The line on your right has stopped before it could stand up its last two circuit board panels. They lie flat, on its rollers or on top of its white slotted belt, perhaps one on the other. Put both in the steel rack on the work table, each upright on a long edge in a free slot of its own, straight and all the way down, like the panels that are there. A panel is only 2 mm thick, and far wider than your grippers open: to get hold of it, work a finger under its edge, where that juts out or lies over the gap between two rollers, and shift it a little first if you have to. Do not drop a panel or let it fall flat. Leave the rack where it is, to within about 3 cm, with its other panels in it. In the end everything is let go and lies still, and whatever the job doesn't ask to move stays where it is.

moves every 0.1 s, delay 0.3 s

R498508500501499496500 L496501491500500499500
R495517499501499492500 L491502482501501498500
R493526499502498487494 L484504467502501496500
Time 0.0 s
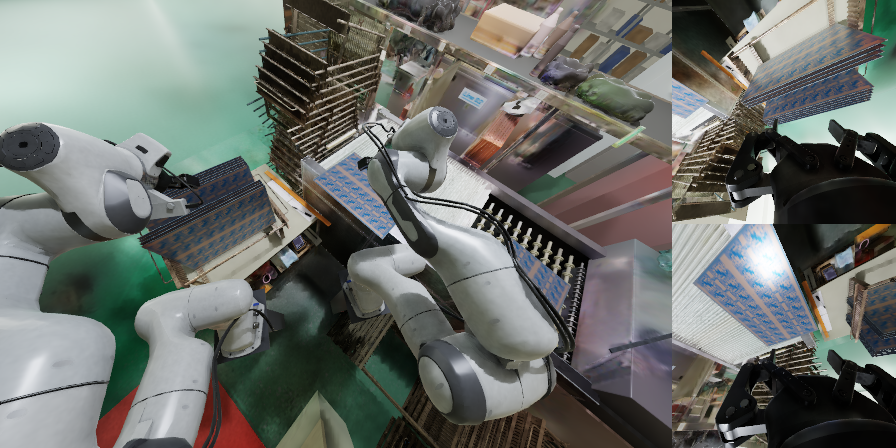C561 R553629382486587547404499472087e577588234 L398631344488587547403499475087e447588200

R492530500504498483494 L479504455503502495500
R491537501505498480490 L474505442504502494500
R491542501506498477495 L472505434504502494500
R491547501507498475490 L470507426505503493500
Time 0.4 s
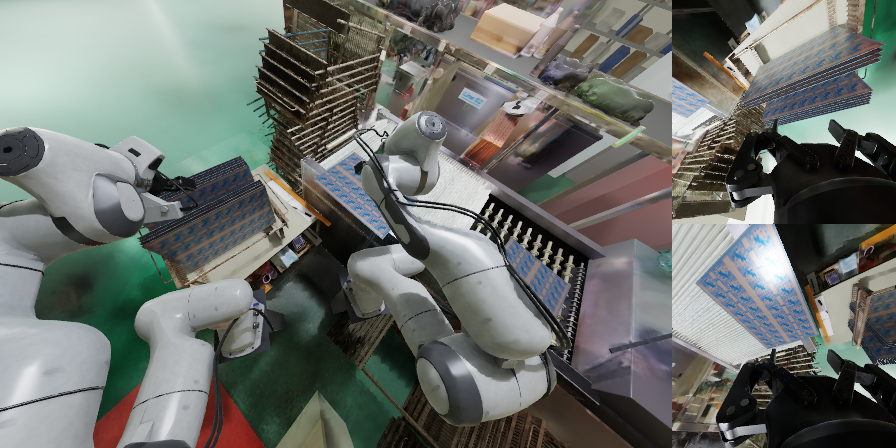C561 R551635381493588546405508469081e576588234 L395632339491588547403504475087e448592198

R491550501507498473495 L469509423506503492500
R492552502507497472490 L469513421506504492500
R492552502507497471495 L471516422506504492500
R491553503507497471489 L473521423506504491500
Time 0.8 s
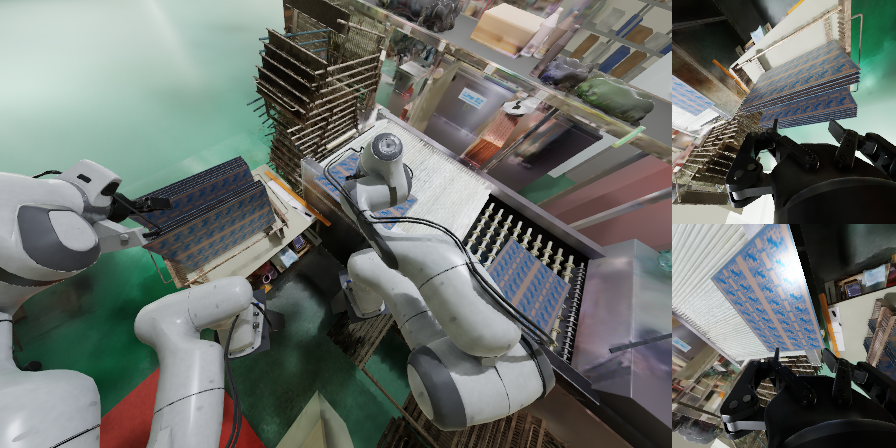C561 R545651380515585550412535466070e570587234 L383634316501586551404515477087e455605191

R489553504507497472494 L473524424505504491500
R486553504506496473490 L475530425505504490500e518512503
R484554504505496474495e437475542 L477535427505504490500e513504504
R483552504504496475492e434479546 L479540429504504490500
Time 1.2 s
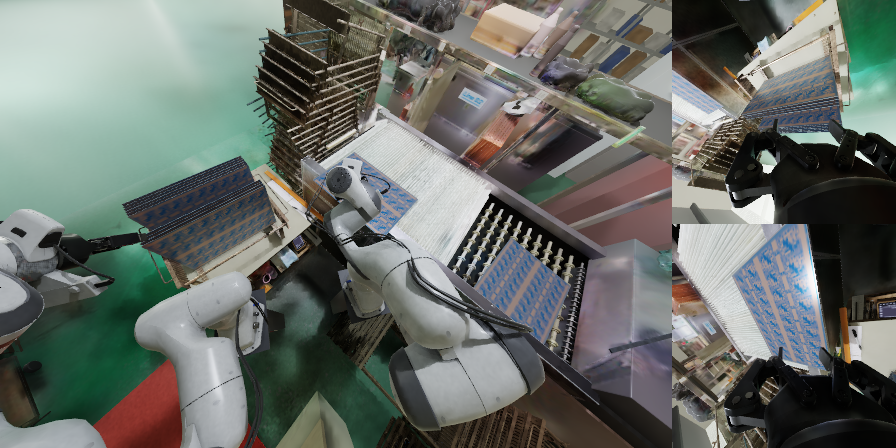C561 R542667379538573557429562467059e558584238 L375642294511582556405526481087e462615188

R481550504503496477500 L481544431503504490500
R478545505502497481494 L483543438502504490500
R478541505501497483500 L484541443502504491500
R481533505501498486500 L487535451501504492500
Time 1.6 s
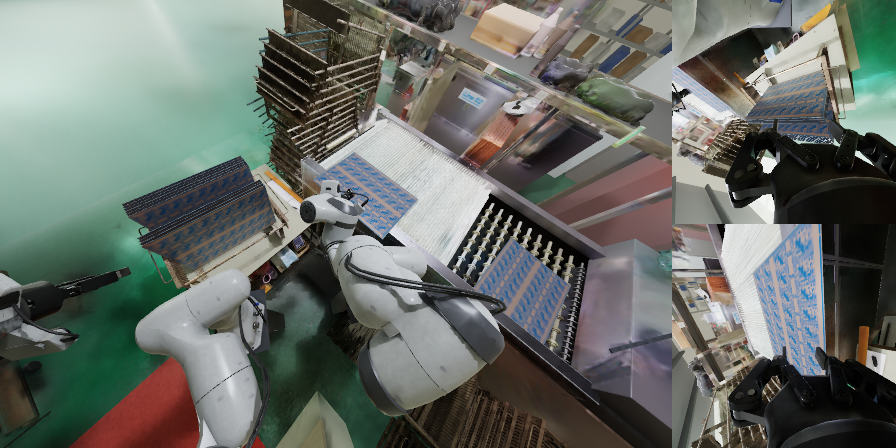C561 R541680378553558562449580469050e543580245 L370652277519578560408535485087e465618188

R485527505502499487500 L489530456500503493500
R488519505502500490500 L491523465499503494500
R490513505502500491500e474504523 L492519472498504495500
R493506505502500495500e484500517 L494512480498504497500
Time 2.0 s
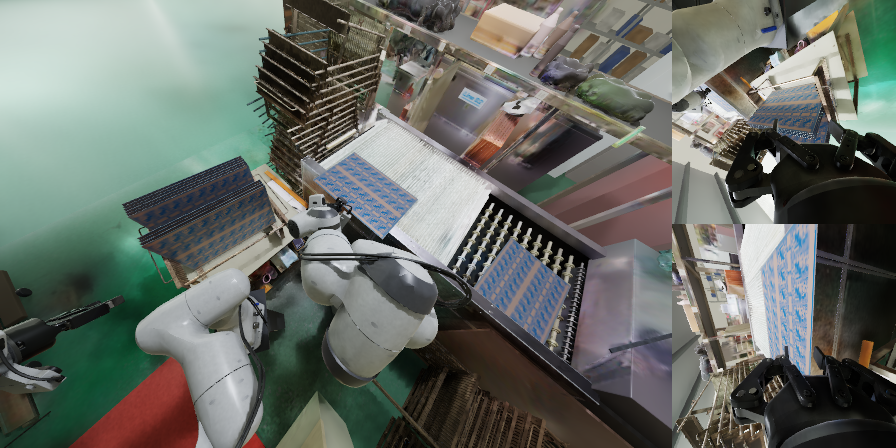C561 R536692378559548565464588468047e528580254 L366663263526573563411543488087e464618188

R495502505502501497500 L496508487498504498500
R496500504 L497505490498503499500
R497499503 L498504491498503499500
R497499503 L499504492498502499500
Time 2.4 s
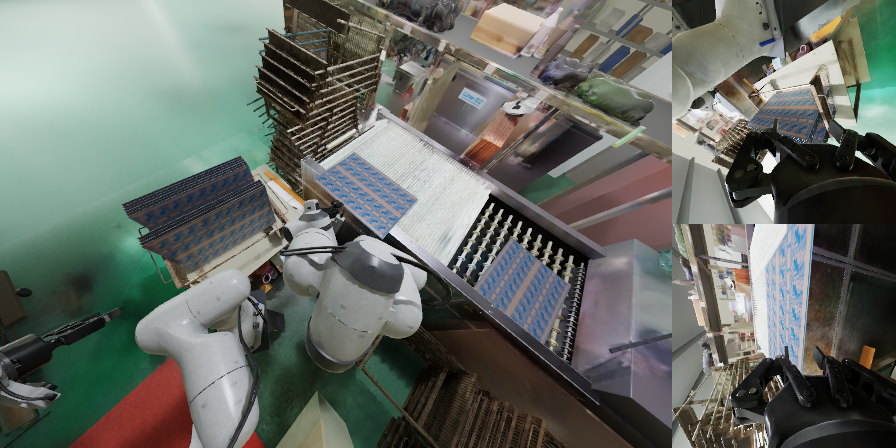C561 R534696378562543566470590469047e521582258 L365666258529572563412546489087e462617187

R498499503 L499504492498502499500
R498499503 L499503493
R499500502 L499502496
L499501498
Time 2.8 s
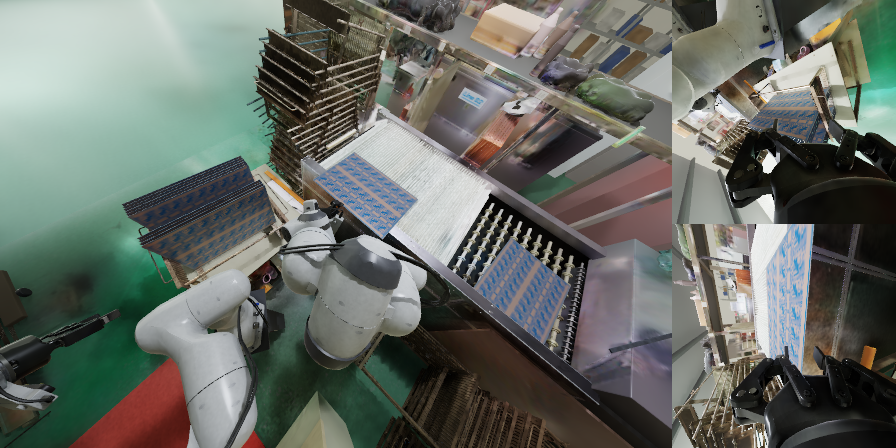C561 R534696378562542566471591469047e520582259 L365667257530572562412546489087e461617187

hold
hold
hold
hold
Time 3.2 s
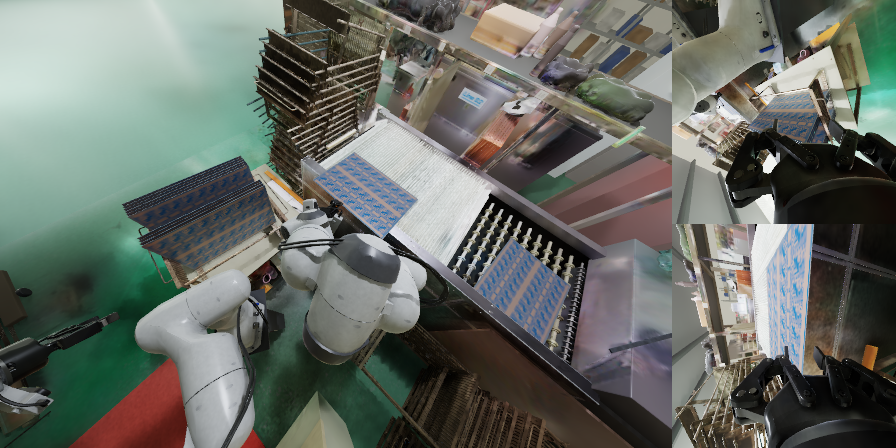C561 R534696379563542565470591470047e520581261 L364667255531573561412547490087e459616187

hold
R505503503499501500500 L495500507
R510507506499502499500 L490500513
R516511511498503498500 L482500523
R519515515498504498500 L475500531
R520517518498505499500 L471500536
R520518520498504499500 L469500538
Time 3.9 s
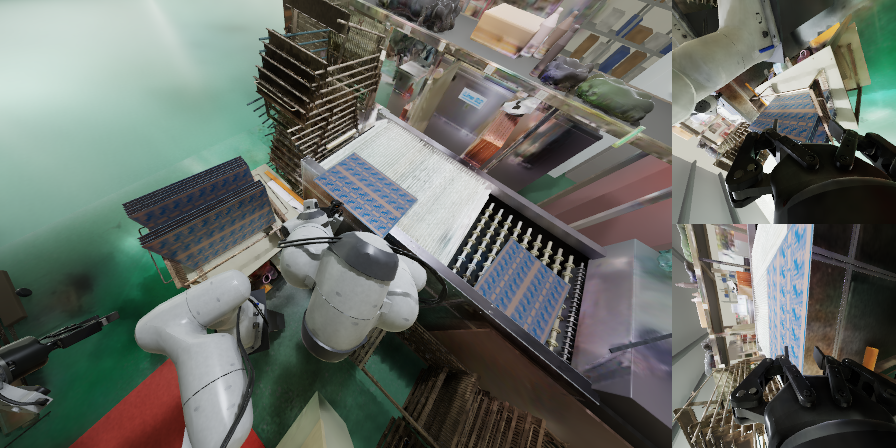C561 R537697380565542563472591470047e517582264 L362667258531573561412546491087e455615186

R518517520499503499500 L471499535
R516515519499503499500 L474499531500497498500
R513512516 L479498524500497498500
R510510514500501499500 L483497519500497498500
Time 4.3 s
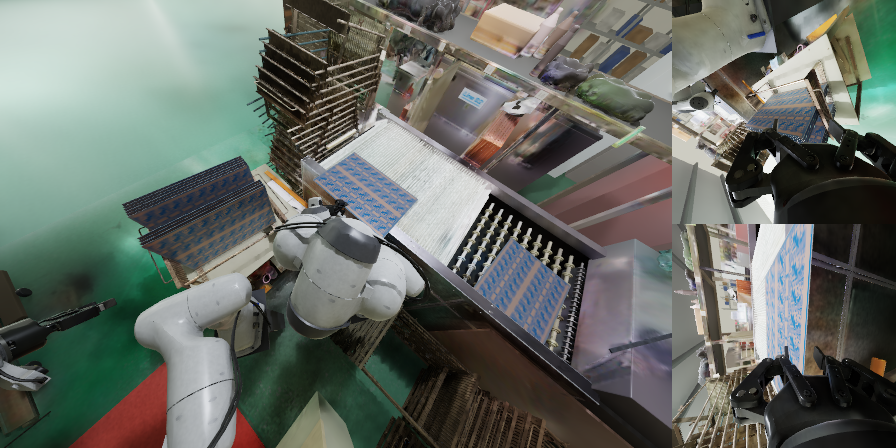C561 R543702383570543558471590469047e511584270 L355668267532573560411545492087e447614184

R505506511501499499460 L489497513501496498500
R502504509501498500460 L493496508501496498500
R499502507501498500460e492509498 L496496506501496498500
R499502506501498500466 L497496505502496499500
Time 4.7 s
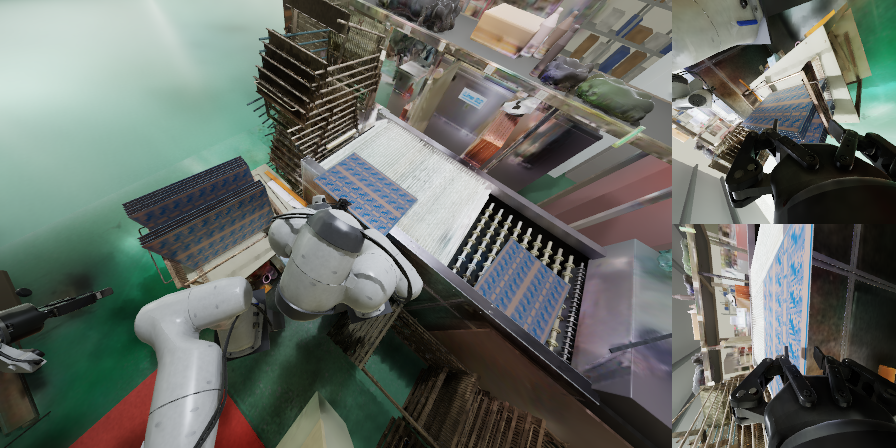C561 R547705386572542555471590469044e507586275 L351669273533574559411545493087e439612184

R499502505501498500476 L497496506502496499500
R500501506501498500486 L498496506502496499500
R501500506501499500490 L499496506502496498500
R501499505500499500490 L500497505501497498500
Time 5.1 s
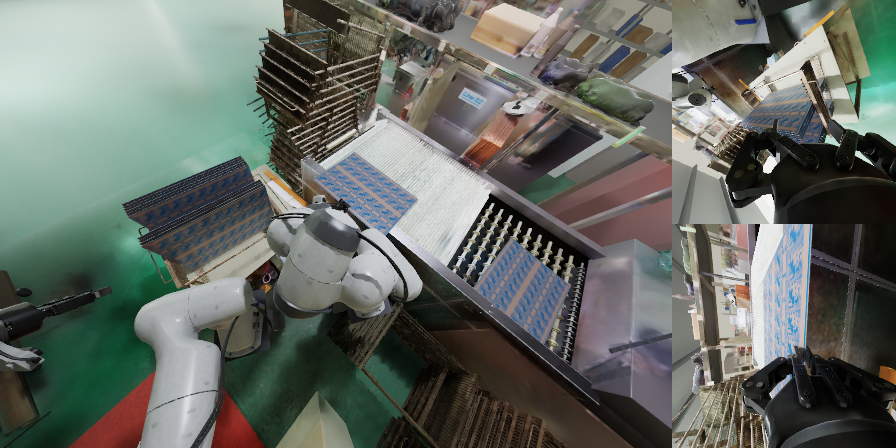C561 R546706386572542555471590469010e505588276 L350669273532574559411545492087e438612184

R500499504500499500490 L501498504
R499500502 L502500502
L502500501
L502501501
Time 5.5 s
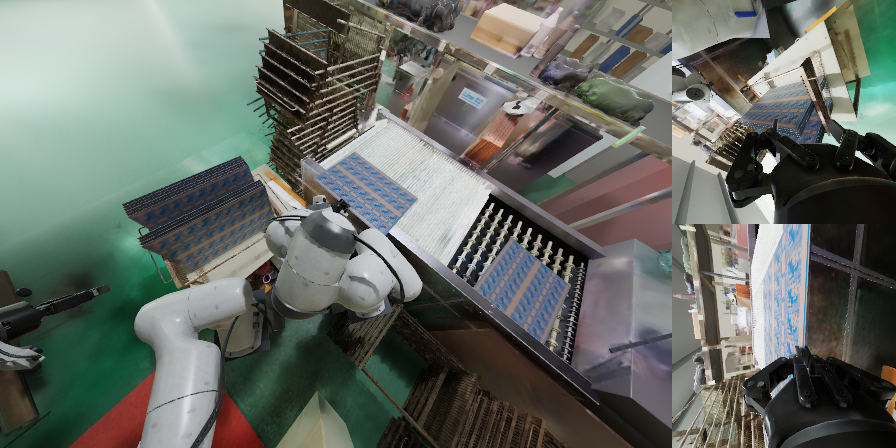C561 R547706387572542556471591470010e504589275 L349667274531573561412547490087e438612184

hold
R499493500
R500487501
R500476501
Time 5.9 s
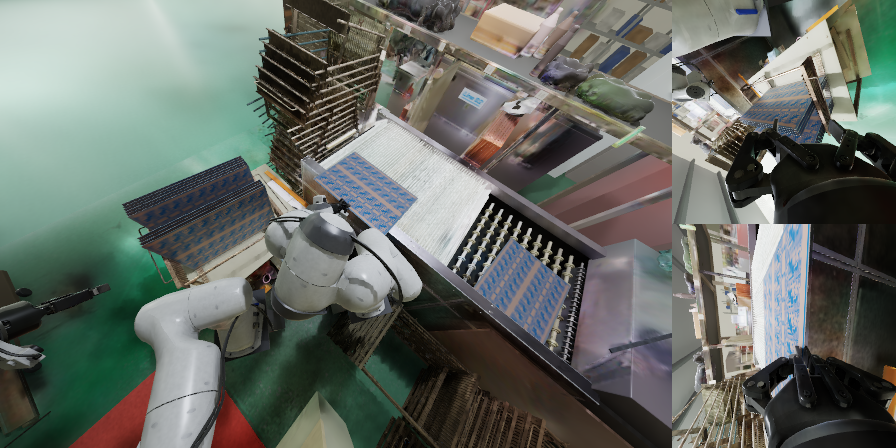C561 R547706387571541556471591470010e504589275 L349668274532572561412547490087e438612184

R501469499
R504460497
R507455494497501500492
R511453494496502500493
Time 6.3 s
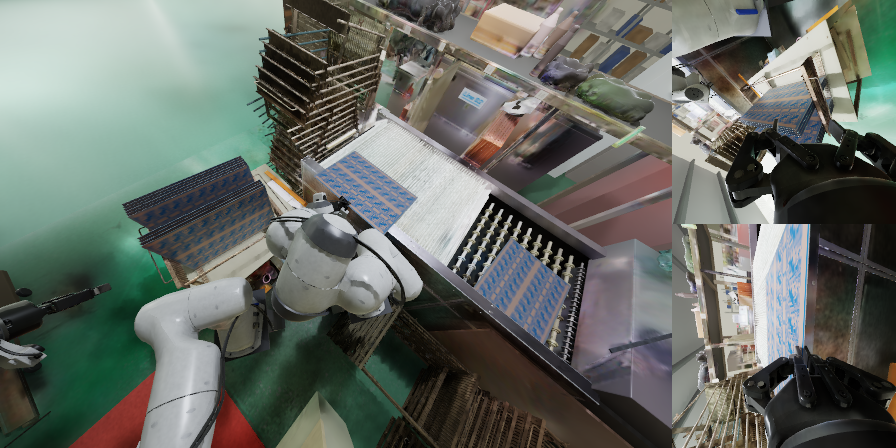C561 R546700391571541558471591471009e507587273 L349668274532573561412547490087e438611184

R514453494495502500494
R515460494495502499495
R516465494495502499500
R515474493496502499500
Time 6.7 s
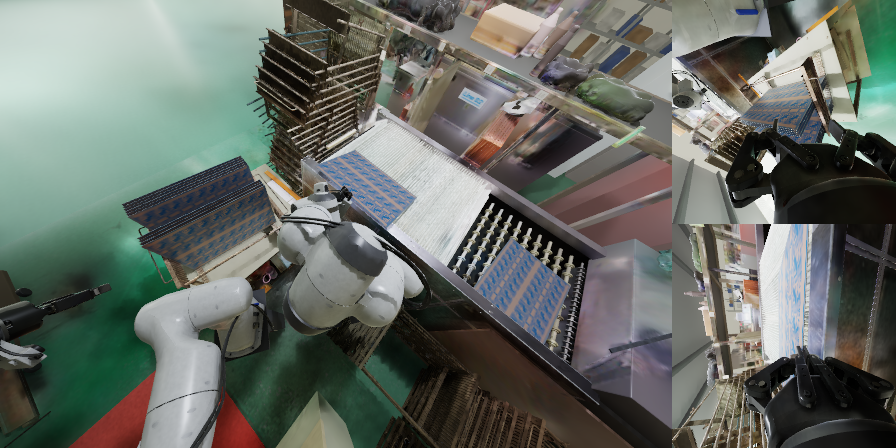C561 R547682394570541559470591471004e517581266 L350668274531573561412547489087e438611184

R514478493496503499497
R512487491497503498497
R511493490498503497497
R510498489498503497497
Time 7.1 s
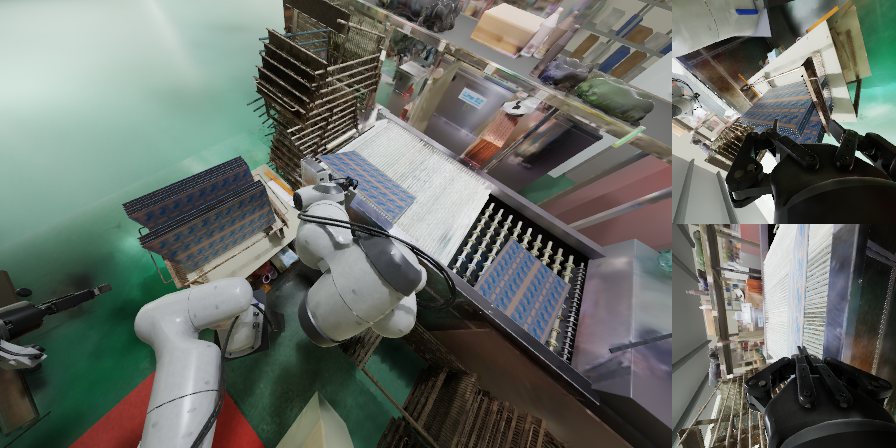C561 R549673396568543559469590469003e523578263 L350668274531573561412547489087e438611184

R509499489498503497497e508496498
R509499489498503497497
R509499489498503497497
R509501490498503497497
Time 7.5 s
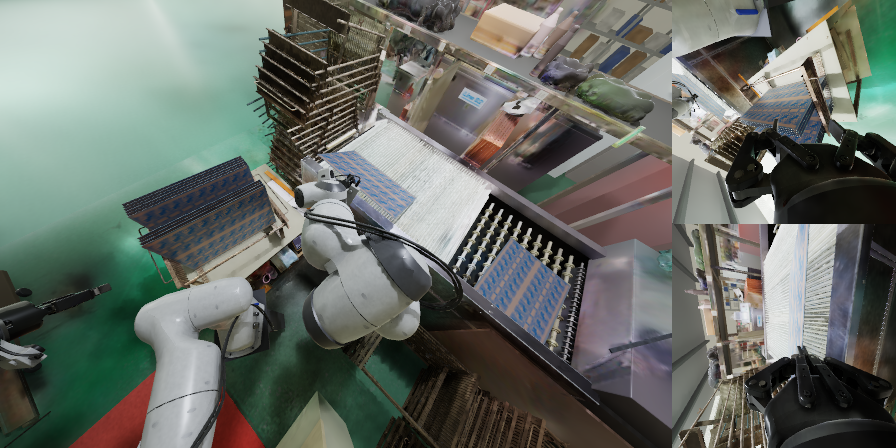C561 R550672396568544558469590469003e525578262 L350668274531573561412547489087e438611184

R507502492499502498497
R505503495
R504503498
R502502499
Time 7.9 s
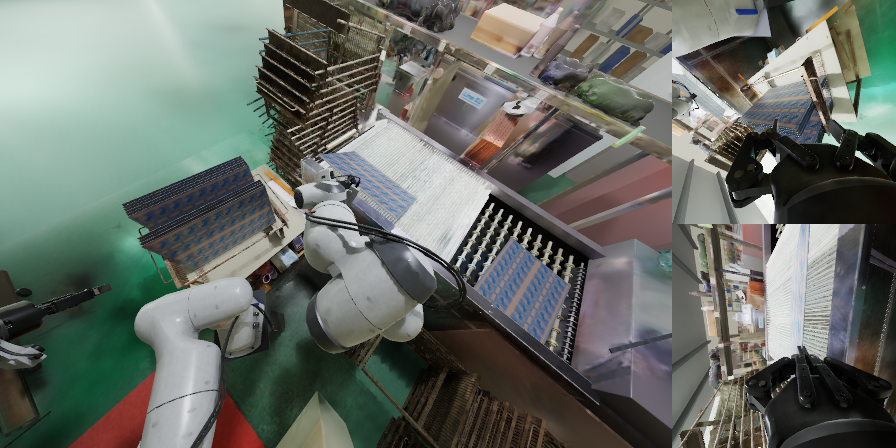C561 R551671393570542557471591469003e526577261 L350668274531573561412547489087e438611184

R501502500
hold
hold
hold
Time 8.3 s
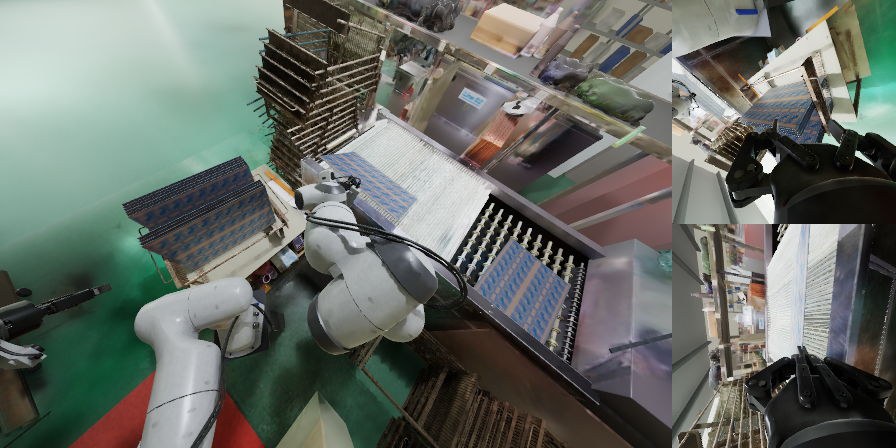C561 R552671393571542557471591469003e527577261 L350668274531573561412547489087e438611184

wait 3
R504492505497501503497
R508483509494501506497
R512469515491500509497
R512460519488499512497
R513452525486498514497
R515448528485497516497
R517447532484497516497
